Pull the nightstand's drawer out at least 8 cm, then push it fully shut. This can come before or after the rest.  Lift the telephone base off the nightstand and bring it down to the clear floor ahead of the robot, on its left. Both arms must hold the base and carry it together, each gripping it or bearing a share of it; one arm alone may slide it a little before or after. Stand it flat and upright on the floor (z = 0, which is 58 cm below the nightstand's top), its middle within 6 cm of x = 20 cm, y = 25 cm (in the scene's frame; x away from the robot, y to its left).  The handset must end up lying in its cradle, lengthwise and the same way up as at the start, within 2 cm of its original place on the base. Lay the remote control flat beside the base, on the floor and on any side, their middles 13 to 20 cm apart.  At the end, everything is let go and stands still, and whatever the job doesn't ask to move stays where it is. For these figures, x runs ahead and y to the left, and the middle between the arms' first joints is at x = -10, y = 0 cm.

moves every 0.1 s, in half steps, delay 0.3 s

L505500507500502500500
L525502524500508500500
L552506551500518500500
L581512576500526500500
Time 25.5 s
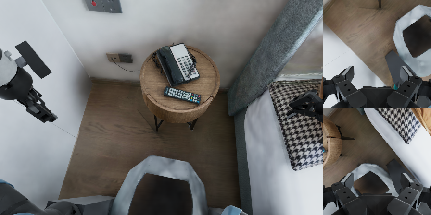C566 R591612283500600501570500428085 L419615298501600498568498426085

L610522597500534500500
L637536611500542500500
L661554618500548500500
L679574619500550500500
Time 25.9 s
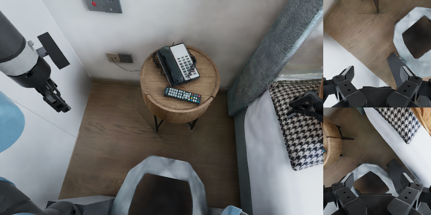C566 R591612283500600501570500428085 L429616308501600498559498419085

L696594612500552502500
L706616600500554502500
L709634583502554502500
L702646566500552500500
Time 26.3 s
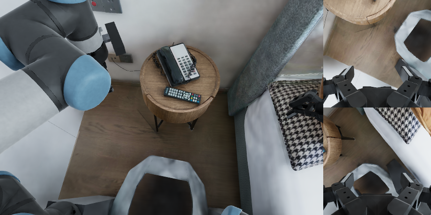C566 R591612283500600501570500428085 L459626330501600499534498406085

L688652546500550500500
L670654529500546500500
L647646513500540500500
L619626504500534502500
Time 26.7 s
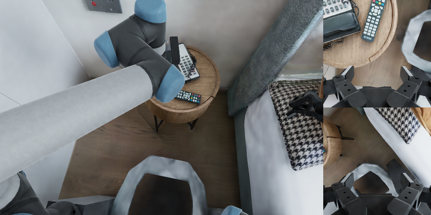C566 R591612283500600501570500428085 L501653346500600499497499400085

L585598496500526502500
L550564495500516502500
L522532496500508500500
L504512499
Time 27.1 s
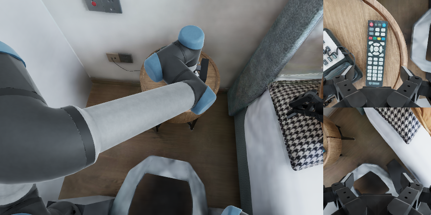C566 R591612283500600501570500428085 L524676348500600500475500403085

L500506498
L497506496
L497506496
L497506496
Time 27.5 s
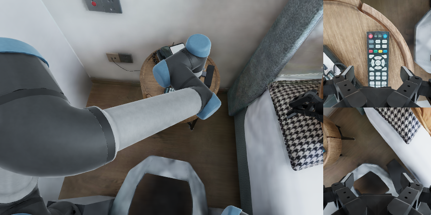C566 R591612283500600501570500428085 L527679348501600500473501404085

L498504498
L498504498
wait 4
L498506500500498500480
L496512501500498500480
L496512501500498500482
L494512501
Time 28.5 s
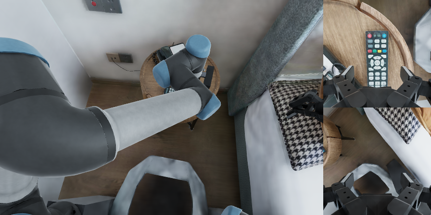C566 R591612283500600501570500428085 L527680347500600500472500404084

L494510503500496500500
L494512503
L496510503
L496510503
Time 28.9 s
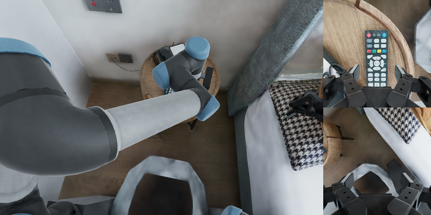C566 R591612283500600501570500428085 L526682347500600500472500404065

L496510503
L496510503
L496508503
L498506502
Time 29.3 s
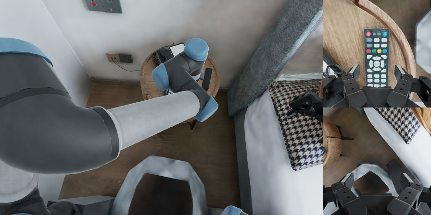C566 R591612283500600501570500428085 L526684347500600500473500404065

L498506502
L498506502
L498506500
L498506500
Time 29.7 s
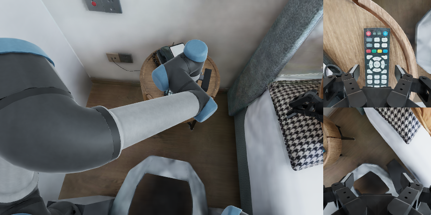C566 R591612283500600501570500428085 L526685347500600500473500404065

L498506500
L498506502
L498506502
L498506502
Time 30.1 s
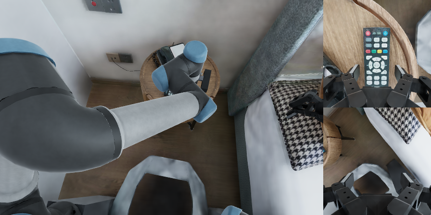C566 R591612283500600501570500428085 L526686347500600500473500404065

L498506502
L498506500
L498506500
hold
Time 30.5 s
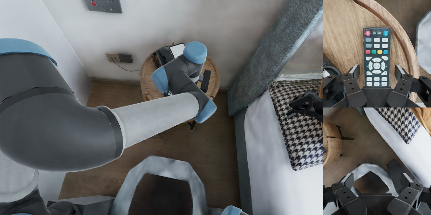C566 R591612283500600501570500428085 L526687348500600500473500404065

hold
hold
hold
L500500502500498500460
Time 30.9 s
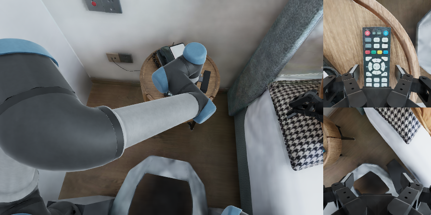C566 R591612283500600501570500428085 L526688347500600500473500404065

L500500502500498500460
L500500502500498500460
L500498502500500500460
L498494500500500500460
L500494502500500500460
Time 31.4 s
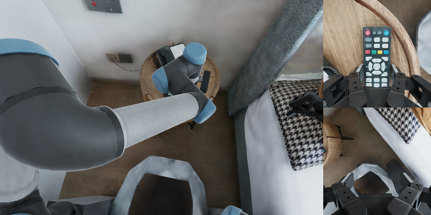C566 R591612283500600501570500428085 L525688347500600500474500403046

L500492500500500500460
L502494502
L500494502
L502494502
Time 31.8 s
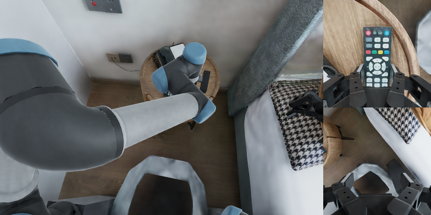C566 R591612283500600501570500428085 L525688347500600500474500403045

L502494502
L502494500
L500496500
L502496500
hold
L498478500
L496458501
L486428499
L475412497
L471420495
L471442495
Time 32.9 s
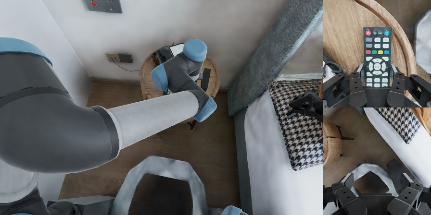C566 R591612283500600501570500428085 L524683347500600500474500403045

L483474497
L490490500
hold
hold
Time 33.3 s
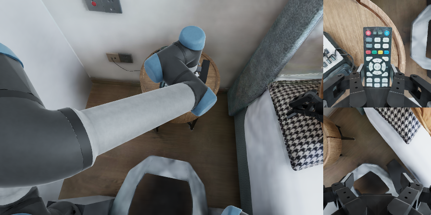C566 R591612283500600501570500428085 L520670347500600500475500403045

hold
L482502503
L435506512
L372510522500504500490
L307514524500506500490
L262518512500508500490
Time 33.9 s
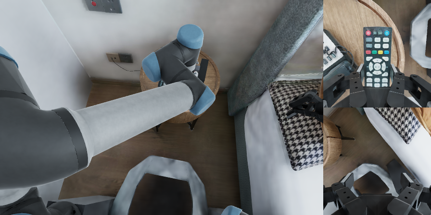C566 R591612283500600501570500428085 L517670347500600500474500403045

L236522491500508500490
L229526463500508500490
L236528438500508500490
L263528420500506500490
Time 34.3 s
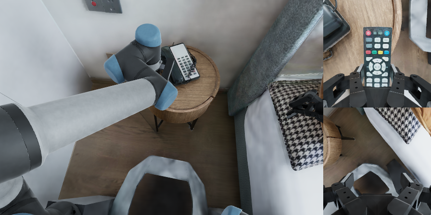C566 R591612283500600501570500428085 L476673349500600500470500405045

L303526417502506500490
L351522424
L409514450
L461506477
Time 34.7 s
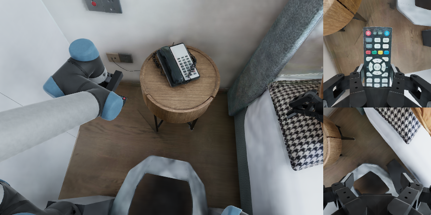C566 R591612283500600501570500428085 L436678338500600499467499406045

L491502496
hold
hold
hold
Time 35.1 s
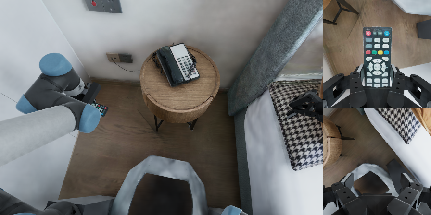C566 R591612283500600501570500428085 L420681330500600500466500406045

L503502504500502500490
L509512515
L518528531
L528550550
L536568562500502500490
L542590573
L549610578498504500490
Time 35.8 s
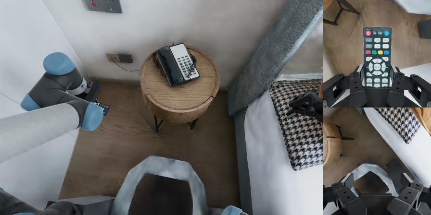C566 R591612283500600501570500428085 L422685335500600500465500406045

L552634580
L553654576
L552676570500502500490
L547694556
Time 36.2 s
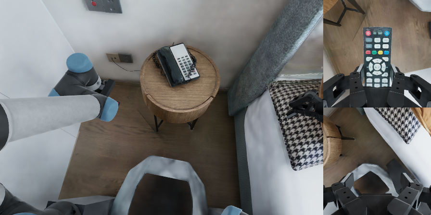C566 R591612283500600501570500428085 L429700347500600500463500407045

L542712541500504500490
L533722524
L525732505498504500490
L516732487
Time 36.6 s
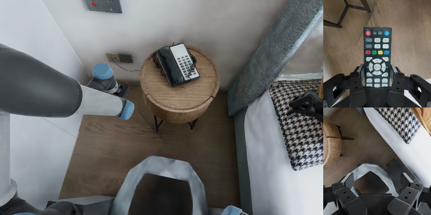C566 R591612283500600501570500428085 L438732359500600500462500408045

L506730466498502500490
L497720450500502500490
L489704439
L483688430500502500490
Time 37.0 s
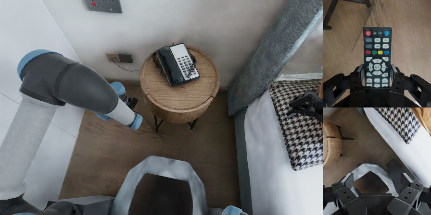C566 R591612283500600501570500428085 L442773360500600500459500409045

L478666427
L477642429
L478612437498502500490
L483582450
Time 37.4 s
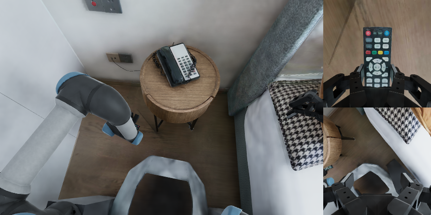C566 R591612283500600501570500428085 L440808350500600500458500409045

L489552465
L495526483
L498510490
L499506494
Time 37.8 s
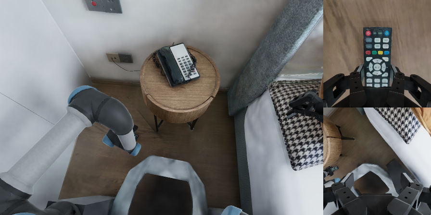C566 R591612283500600501570500428085 L436827340500600500457500410045

L499506494
L499506494
L499506494
L499504496
hold
L500504498
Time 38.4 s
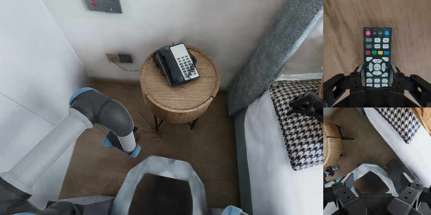C566 R591612283500600501570500428085 L436829339500600500456500410045

L500506498
L500508500
L500506500
L500506500
hold
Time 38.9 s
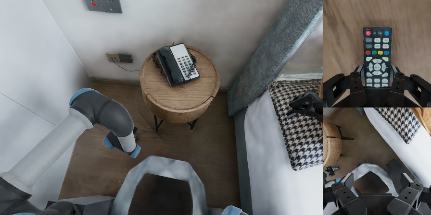C566 R591612283500600501570500428085 L436830338500600500457500410045

L500504500
L500504500
L500506500
L500506500
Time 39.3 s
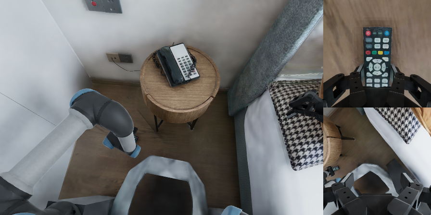C566 R591612283500600501570500428085 L436831338500600500457500410045

L500506500
L500506500
L500506500
L500506500
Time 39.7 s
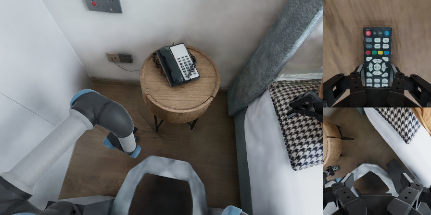C566 R591612283500600501570500428085 L436832338500600500457500410045

L500504500
hold
hold
hold
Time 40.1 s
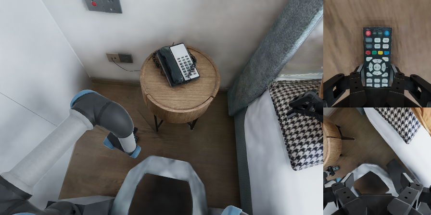C566 R591612283500600501570500428085 L436833339500600500457500410045

hold
L500500500500500500540
L500500500500500500540
L500500500500500500540
L500500500500500500532
L500500500500500500520
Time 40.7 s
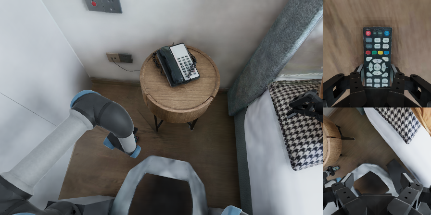C566 R591612283500600501570500428085 L436833339500600500457500410049

L500500500500500500508
hold
hold
hold
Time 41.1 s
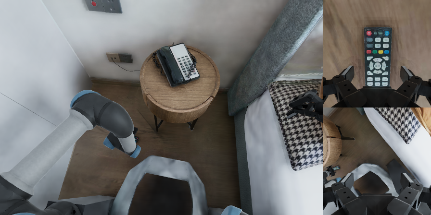C566 R591612283500600501570500428085 L436833339500600500457500410085

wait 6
L500488500
L500476500
L500444500
L503422504
L503390506
L504374509501498496500
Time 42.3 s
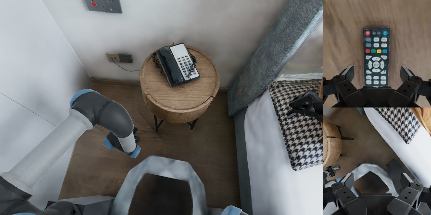C566 R591612283500600501570500428085 L436830338500600499457499410085

L504362509499498494500
L504362509499498494500
L502362510499500494500
L500362510
